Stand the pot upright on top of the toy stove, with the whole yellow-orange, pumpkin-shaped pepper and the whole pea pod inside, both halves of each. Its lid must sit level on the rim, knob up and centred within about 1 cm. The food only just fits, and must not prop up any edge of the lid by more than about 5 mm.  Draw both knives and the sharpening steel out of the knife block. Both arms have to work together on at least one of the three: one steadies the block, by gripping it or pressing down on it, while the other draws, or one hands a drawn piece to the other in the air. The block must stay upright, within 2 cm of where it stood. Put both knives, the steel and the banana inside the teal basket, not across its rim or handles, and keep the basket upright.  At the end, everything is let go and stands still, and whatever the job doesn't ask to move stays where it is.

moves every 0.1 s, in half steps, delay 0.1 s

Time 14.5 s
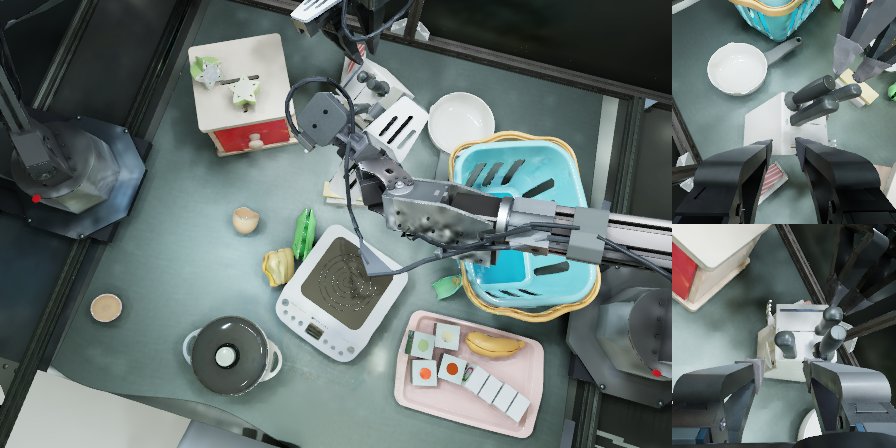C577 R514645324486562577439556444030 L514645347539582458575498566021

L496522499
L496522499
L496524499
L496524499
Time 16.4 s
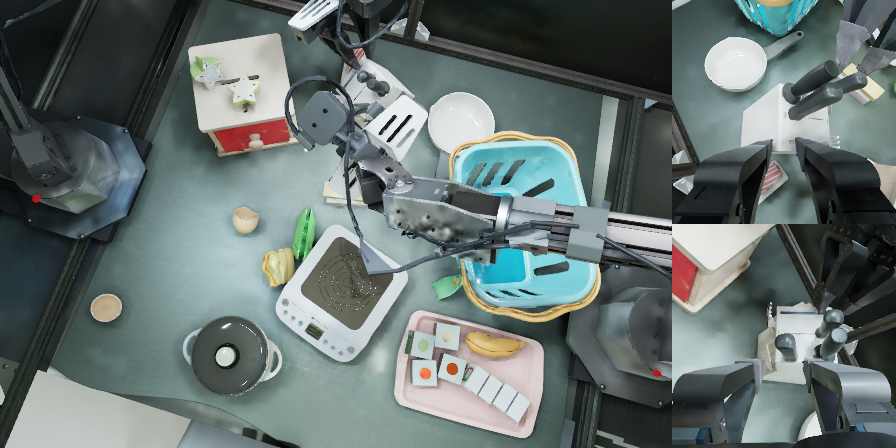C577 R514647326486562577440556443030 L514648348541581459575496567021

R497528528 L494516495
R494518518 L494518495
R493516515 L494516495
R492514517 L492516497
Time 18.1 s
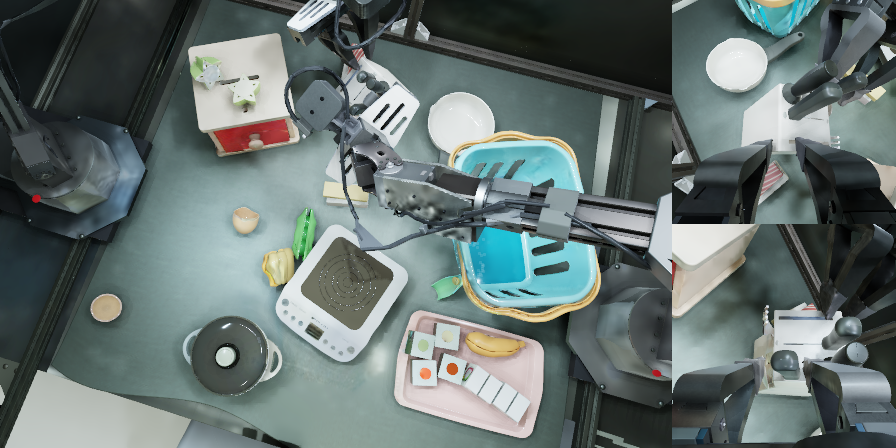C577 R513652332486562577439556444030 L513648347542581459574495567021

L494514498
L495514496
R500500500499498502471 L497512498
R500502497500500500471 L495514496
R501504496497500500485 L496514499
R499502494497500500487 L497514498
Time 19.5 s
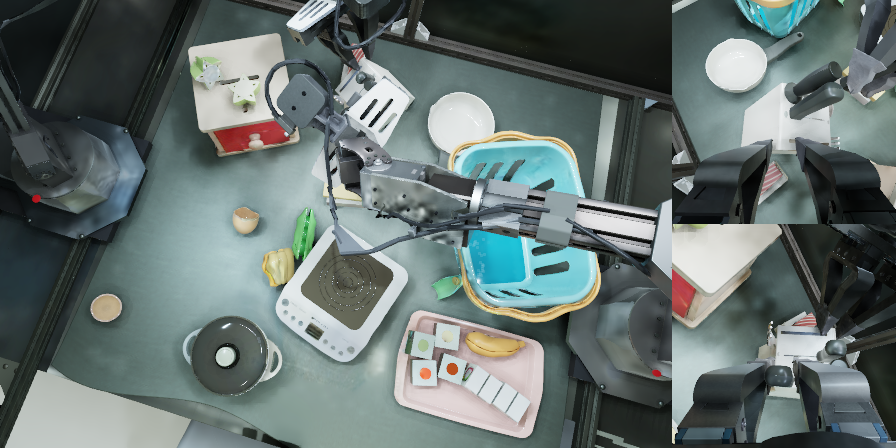C577 R507642328488564576440556443000 L512650347540581458575497566021

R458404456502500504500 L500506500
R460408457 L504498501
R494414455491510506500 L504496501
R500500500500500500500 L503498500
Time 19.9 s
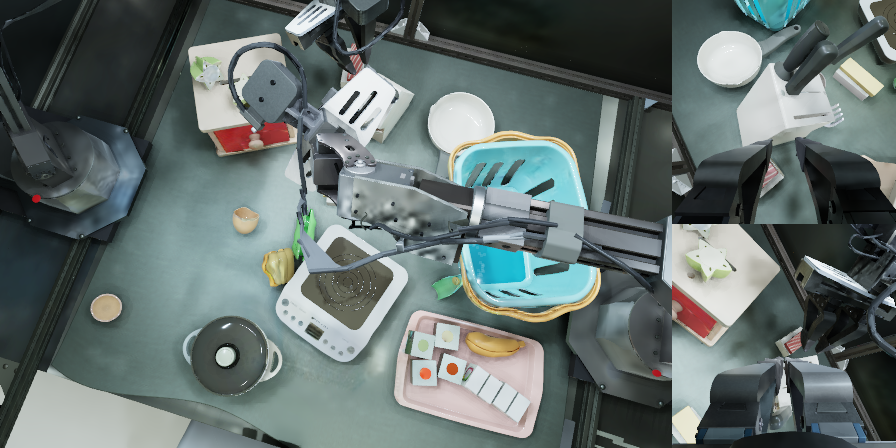C577 R501627320488565575438554443000 L512651347540582458575497566021

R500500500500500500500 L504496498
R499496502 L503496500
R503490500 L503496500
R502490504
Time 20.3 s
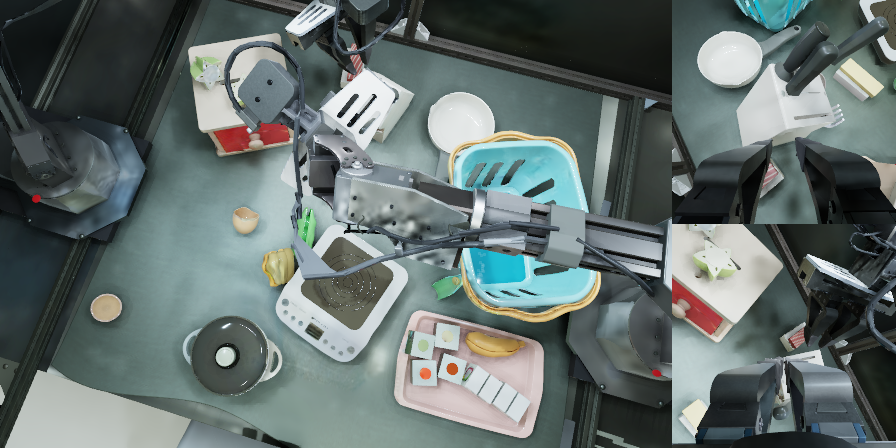C577 R501628320488566574437553443000 L512651347540581458575498566021

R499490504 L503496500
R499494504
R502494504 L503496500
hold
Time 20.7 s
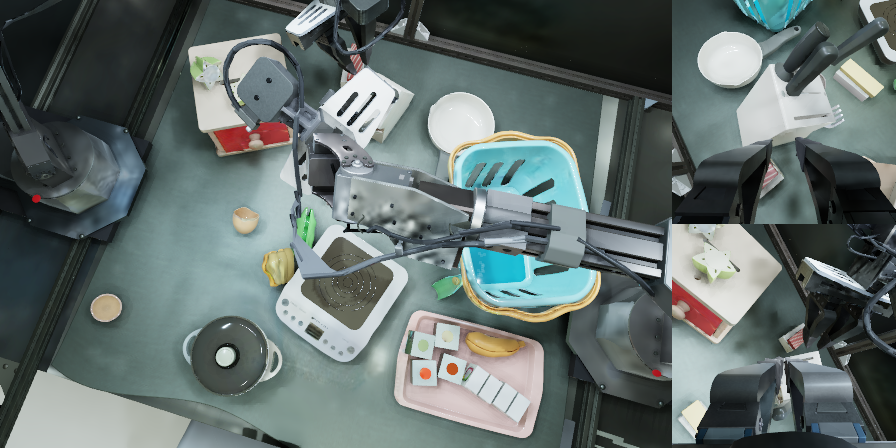C577 R501628320487565575438553443000 L512651347540581458575498566021

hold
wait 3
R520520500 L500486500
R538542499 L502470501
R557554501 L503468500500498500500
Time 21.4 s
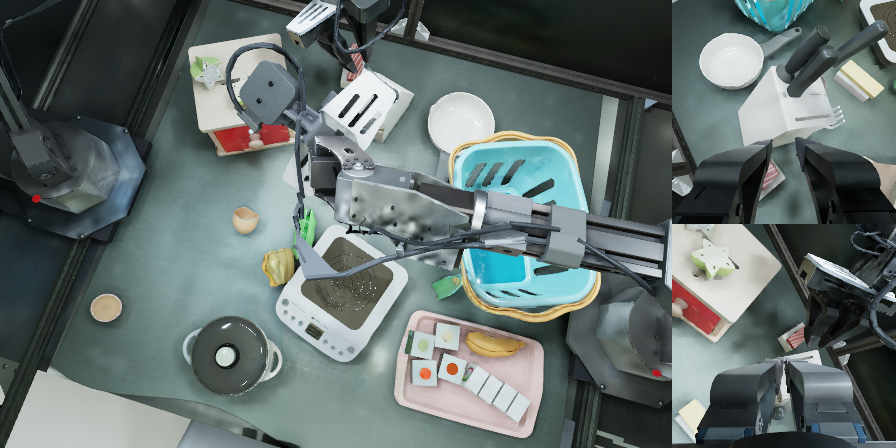C577 R503631320488565575438554443000 L513649347540581458575498566021

R566554505 L504468498500494500500
R567554508 L505470496500494500500
R565552507500496497500 L509468494502492501500
R566560505498490493500 L512468491502490501500
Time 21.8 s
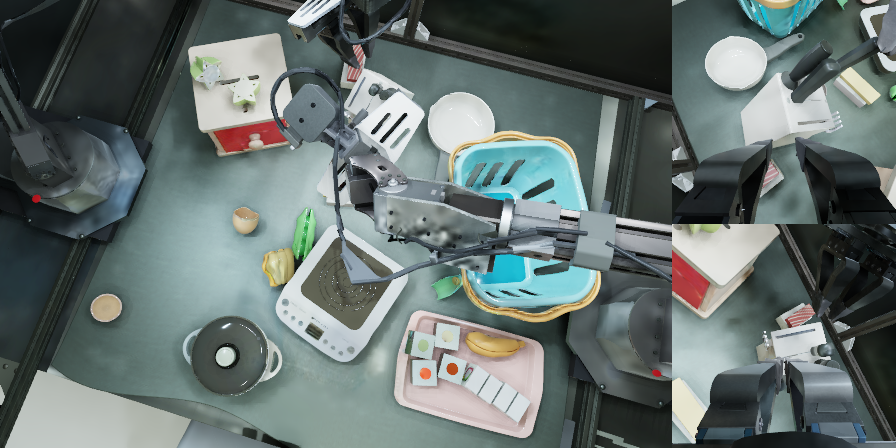C577 R513640320486564575439554442000 L513646347540582458572500570021

R570566511497488490500 L513470490503492500500
R563568513498486489500 L508476496503494500500
R557572514497482488500 L504480498
R552572514497480488500 L502484501
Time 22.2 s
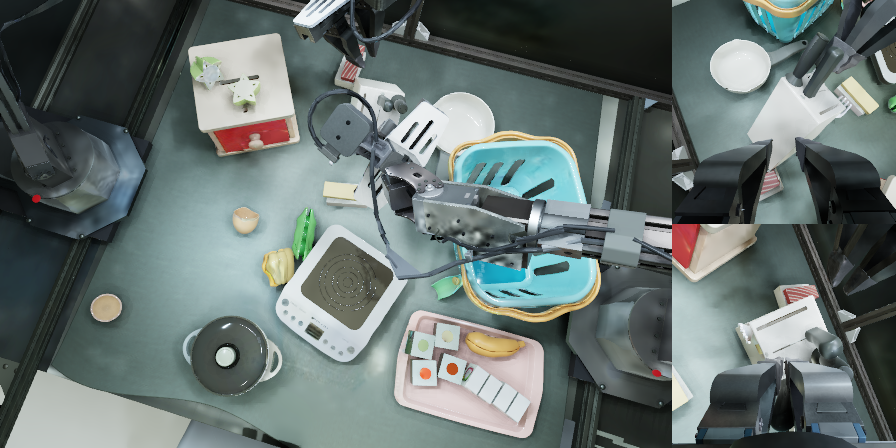C577 R523652323482566573450558435000 L515644346540582460569502572021

R539576518497476485500 L500486500
R528576519498476483500 L500486500
R530580520495484481500 L501484498
R537590518492490481500 L501490498
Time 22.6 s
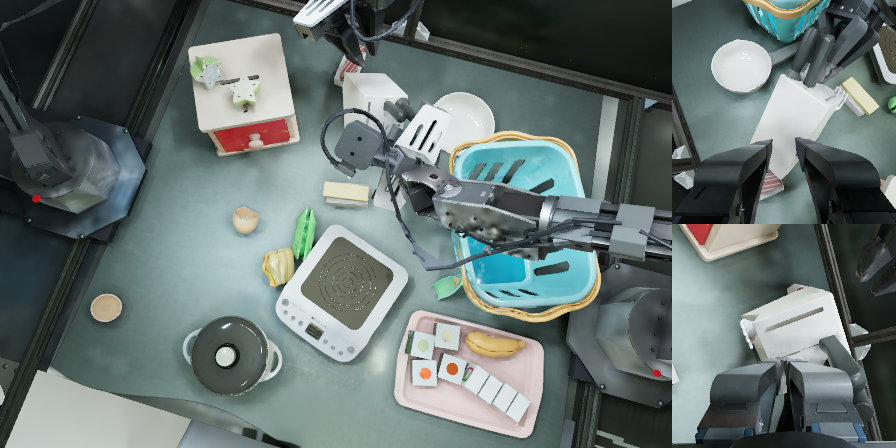C577 R523655324475565572461561431000 L515643346541582460569501573021

R500500500500500500500 L500500500
R500500500500500500500 L500500500
R500486500
R499500494
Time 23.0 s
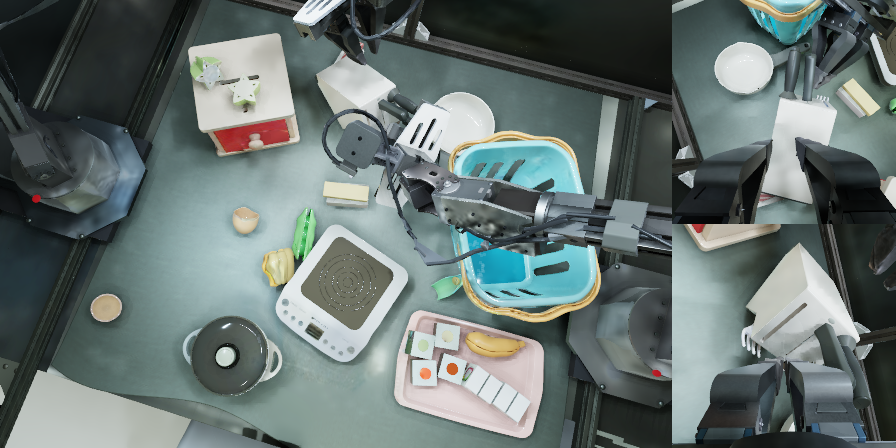C577 R523657326475565572463562431000 L515643346542582461569500573021

R499502494
R499498494
R499500494
R499500482 L472496507
R497498468 L446494514
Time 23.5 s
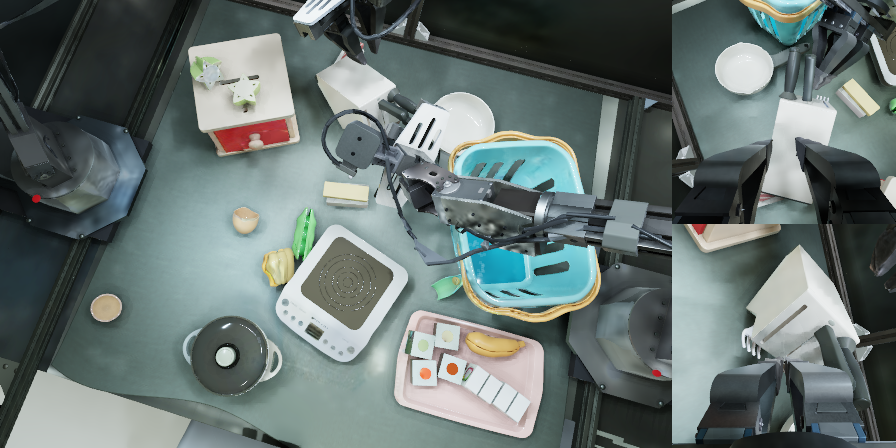C577 R523657325474565572463562431000 L513642346542582461569499572021

R496494459 L426490524
R499498459 L417492533
R501500468 L429498527
R505504471 L430498522
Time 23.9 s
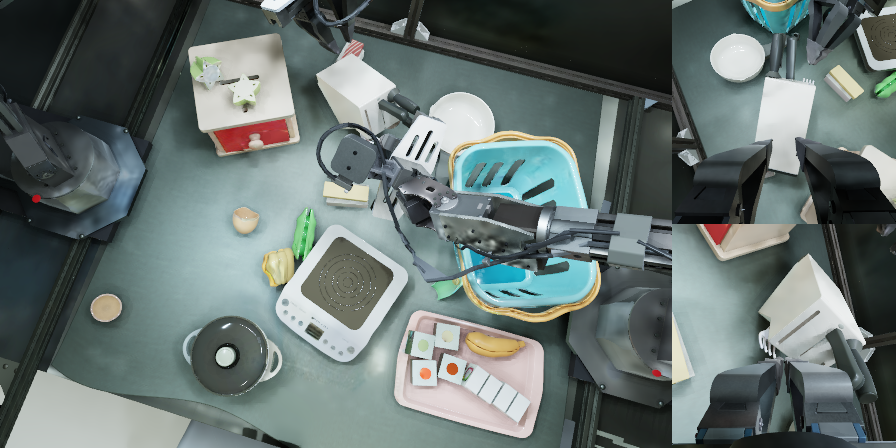C577 R521655319473565572463562430000 L501639350542582462569498572021

R504502468 L424498520
R505502471 L433498519
R505502471 L436500521
R505502474 L438504518
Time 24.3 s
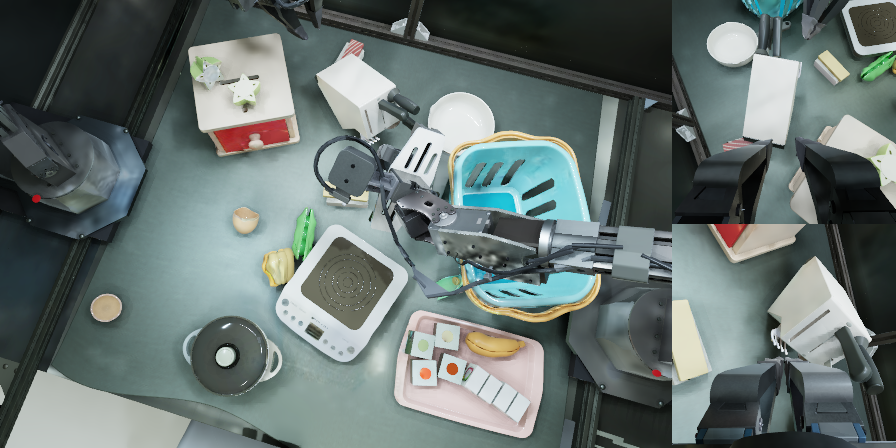C577 R520655315473565572463562430000 L492637353542582462569498572021

R505502476 L443504515
R504504478 L451506515
R508506486 L460508510
R507506490 L466510509496500505500
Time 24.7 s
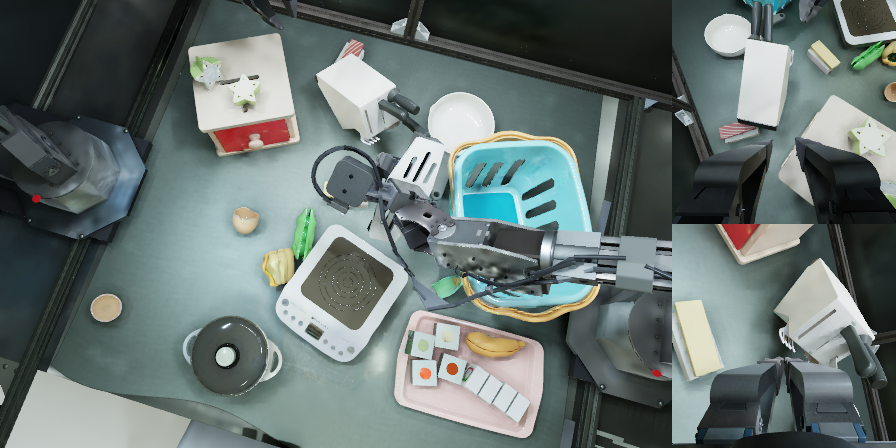C577 R520654312473565572463562430000 L484635356543582462569498572021

R509508494 L471510505
R508506493 L474512505495500504500
R508506493 L476512505
R506506495 L478512506
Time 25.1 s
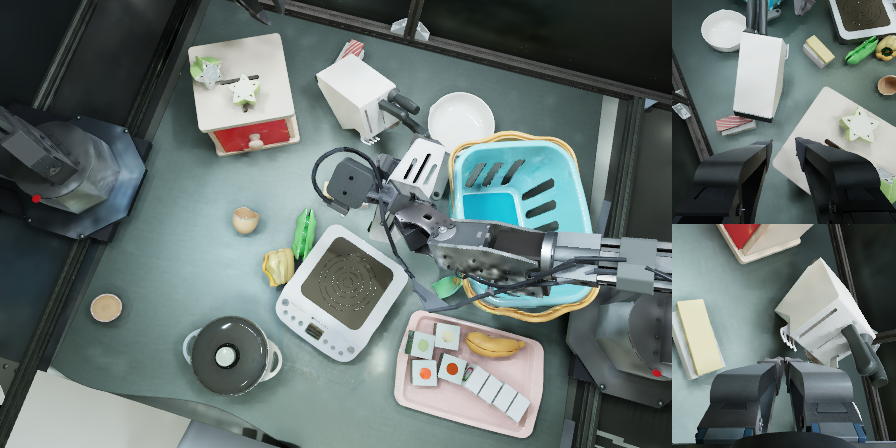C577 R520654312474565571463562430000 L480635357542582462569498572021

R505504496 L478510506
R504504498 L479512504
L485514503
L489514502
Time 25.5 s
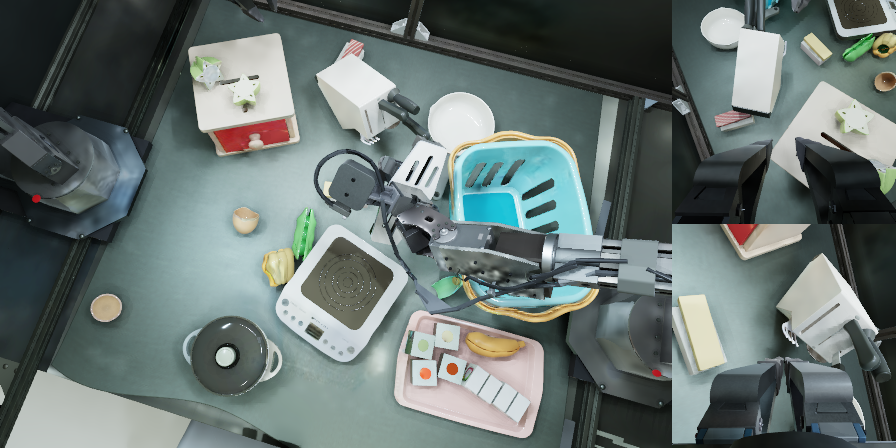C577 R521655312474565571463562430000 L478634358542582462569498572021

L492514501
L493514500
L493514502
L493514500
L493512502
L497510500
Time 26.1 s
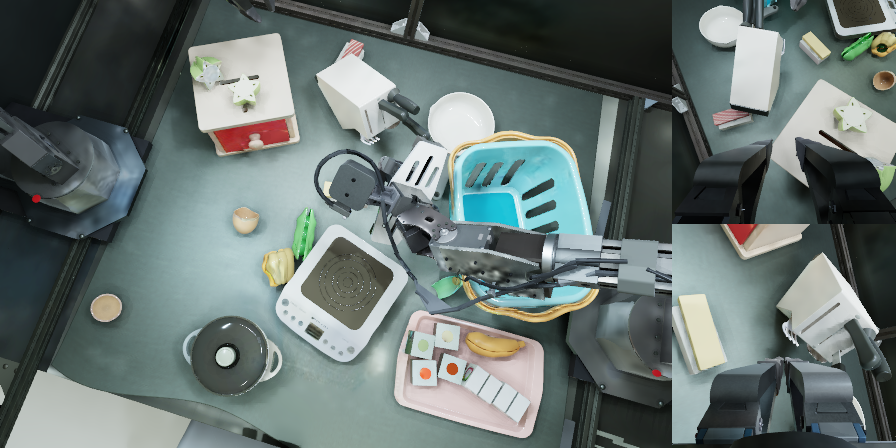C577 R521655312474565571463562430000 L477635358542582461569499572021

L499508502
L500506500
L500504500
hold
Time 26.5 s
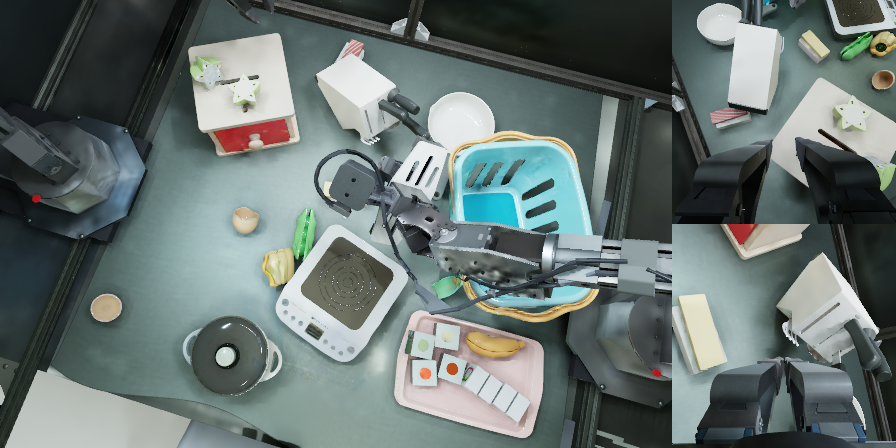C577 R521655312474565571463562430000 L477636358541582461569500572021

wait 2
R500480497497502500540
R498460493494504501540
R497444498482512504540
R499436504473520509532
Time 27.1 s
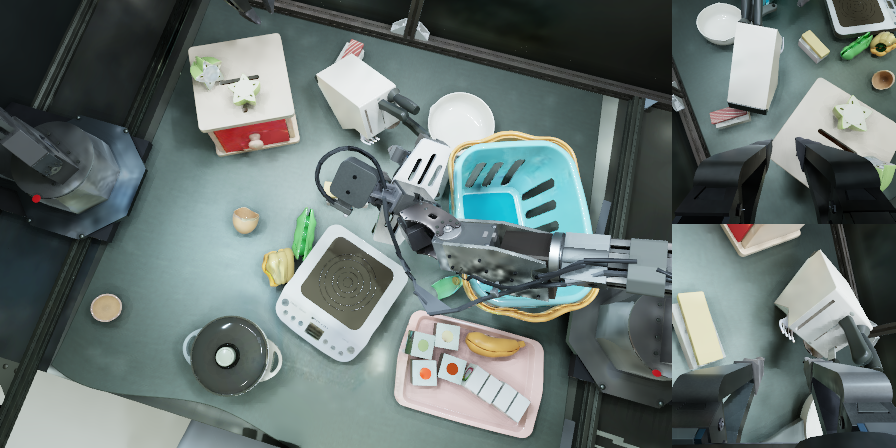C577 R522651310477569569462559429044 L477636358541582460569500572021

R509434524467526510519
R517436543464530511508
R522448554464530511500
R519456557465530513500
